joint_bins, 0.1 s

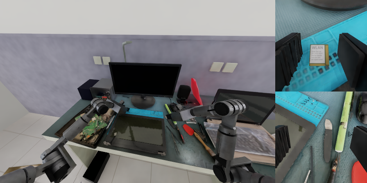R joints 149 -89 -71 -117 7 117 -7, 617 -230 117, 59 22 -78, 34 -94 0, 72. L joints 23 94 -76 -71 -13 67 -6, 771 101 28, 56 -45 -70, -62 -78 0, 44. Base. Camera 210 1 578, 83 0 -56, 0 -100 0

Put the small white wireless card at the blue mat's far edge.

128 128 128 128 128 128 128 252 128 128 128 128 128 127 128 152 128 128 128
